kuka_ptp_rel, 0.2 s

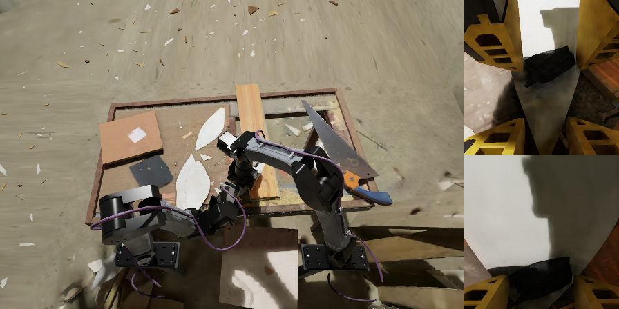R joints 48 122 92 -62 -6 74, 247 -5 26, -11 4 -99, -44 -90 1, 41. L joints -70 96 23 32 -34 -27, 198 27 17, 73 -40 -55, -48 -88 1, 25. Camera -133 11 922, 49 2 -87, 2 -100 -1

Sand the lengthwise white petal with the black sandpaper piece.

R: PTP_REL {A1 -0.78, A2 -0.06, A3 1.05, A4 -1.36, A5 0.03, A6 -0.61}
R: GRIP(38.0)
L: PTP_REL {A1 0.05, A2 -0.02, A3 -0.05, A4 0.10, A5 0.11, A6 0.12}
L: GRIP(19.0)
